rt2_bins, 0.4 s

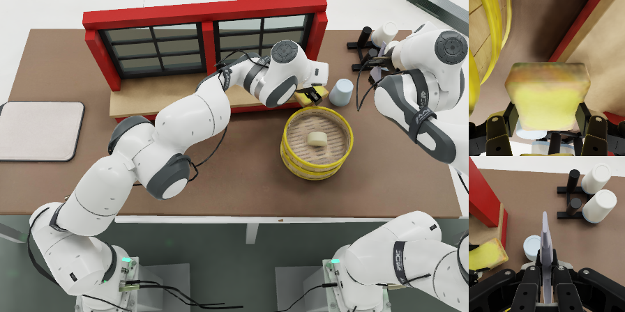R 532 -446 275, 58 4 -81, 7 -100 -1, 11. L 545 -274 93, 23 -37 -90, 84 54 -1, 63. Camera -175 -22 1135, 42 1 -91, 0 -100 -1

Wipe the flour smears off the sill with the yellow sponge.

0 128 128 128 128 128 128 254 128 129 128 128 129 128 188
